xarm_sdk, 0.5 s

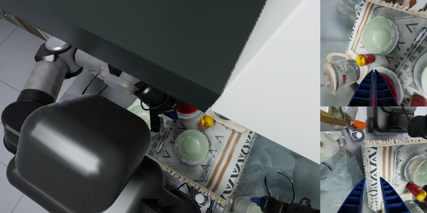R 155 -510 177, -5 25 -97, 2 97 25, 29. L 287 -93 202, 0 -62 -78, -47 69 -55, 3. Camera 89 -132 963, 26 15 -96, 50 -87 0
right.set_servo_cartesian([155.3, -509.6, 176.9, 165.4, -3.0, 179.8])
right.set_gripper_position(244)
left.set_servo_cartesian([286.6, -93.3, 201.8, -144.9, -16.6, -157.5])
left.set_gripper_position(21)

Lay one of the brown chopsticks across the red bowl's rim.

right.set_servo_cartesian([155.2, -509.6, 176.9, 165.4, -3.1, 179.8])
right.set_gripper_position(250)
left.set_servo_cartesian([334.6, -54.3, 114.3, -160.4, -0.9, -164.0])
left.set_gripper_position(0)
